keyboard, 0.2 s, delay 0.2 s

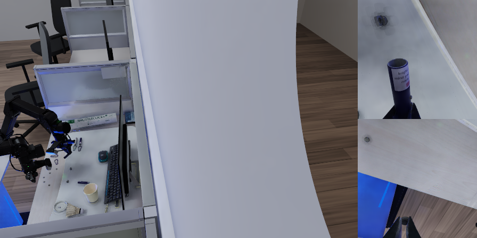R -747 1161 1011, -2 100 -1, 51 0 -86, 7. L -643 1190 1253, 28 95 -13, -89 31 33, 11. Camera 1305, 0 60 80, 100 0 0

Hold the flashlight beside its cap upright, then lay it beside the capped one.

R> x7 L> a9 s8 k5 q5 l3 x11
